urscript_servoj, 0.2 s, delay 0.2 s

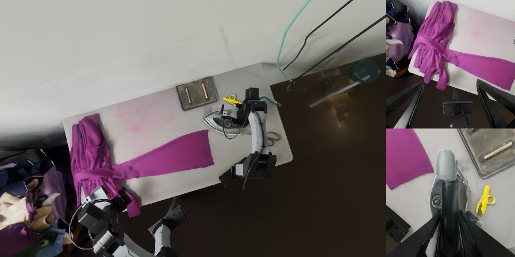R joints -40 94 73 -71 -19 -83, 249 -370 131, 18 27 -94, 69 -72 -8, 32. L joints 12 78 98 -85 5 11, 273 275 313, 43 0 -90, 0 -100 0, 98. Camera 228 -102 1236, 9 -7 -99, -59 -80 0
servoj([-0.6981, 1.6443, 1.2763, -1.2414, -0.3309, -1.4539]) # right
rq_move(173) # right
servoj([0.2115, 1.3581, 1.7099, -1.4838, 0.0865, 0.1924]) # left
rq_move(0) # left

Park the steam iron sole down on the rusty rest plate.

servoj([-0.6896, 1.5872, 1.3364, -1.2688, -0.4041, -1.4516]) # right
rq_move(255) # right
